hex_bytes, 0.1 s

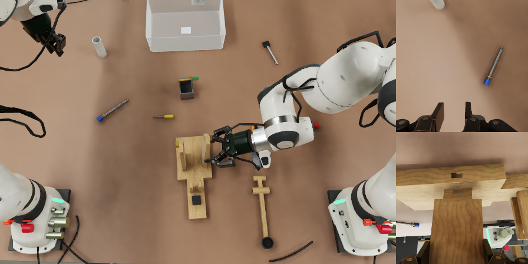R 17 1050 413, -89 45 -5, 5 -3 -100, 66. L -458 823 667, 1 100 0, 91 -1 -42, 30. Camera 1154, -1 91 42, 100 1 0

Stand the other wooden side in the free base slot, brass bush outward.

80980980181E7ED7F9B56800800800800800800AA3
